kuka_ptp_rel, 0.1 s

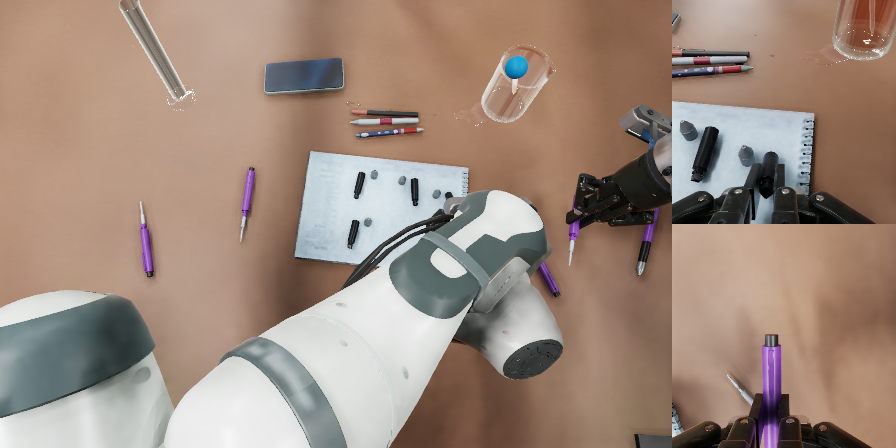R joints 3 5 23 -149 27 153 19, 384 -301 76, -7 24 -97, -31 -93 -20, 14. L joints -89 55 26 -88 49 140 -117, 409 -104 36, 77 5 -64, 7 -100 -1, 13. Camera 111 90 748, 33 2 -94, 6 -100 0

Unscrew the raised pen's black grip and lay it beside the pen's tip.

R: PTP_REL {A1 1.68, A2 1.26, A3 -1.54, A4 0.06, A5 -7.76, A6 1.51, A7 4.24}
R: GRIP(0.0)
L: PTP_REL {A1 -0.03, A2 0.12, A3 0.02, A4 0.05, A5 -0.05, A6 0.06, A7 -0.02}
L: GRIP(0.3)
